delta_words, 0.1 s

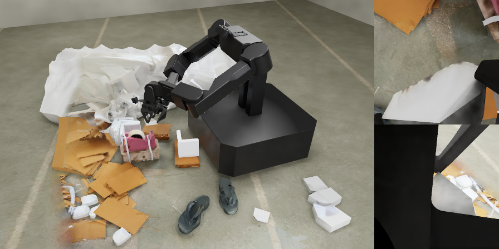R -191 996 1513, -37 28 -88, -92 -24 31, 69. L -195 977 1485, -9 98 -18, 26 19 95, 75. Camera 1309, 0 56 83, 100 0 0

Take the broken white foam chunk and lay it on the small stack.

R left 1 down 1 away 1 tipaway 0 close 5 L up 30 near 31 tipleft 1 open 1
